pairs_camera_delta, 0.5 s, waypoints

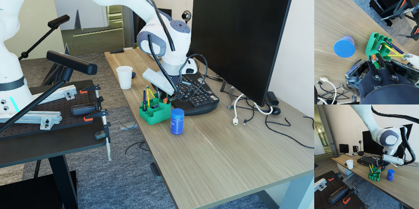R 37 -24 995, -11 66 74, -77 -53 36, 32. Camera 599, 0 -85 -52

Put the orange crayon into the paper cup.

position x=-1 y=+0 z=-1 rotation rx=+0.1 ry=+0.0 rz=+0.1 grip=-32
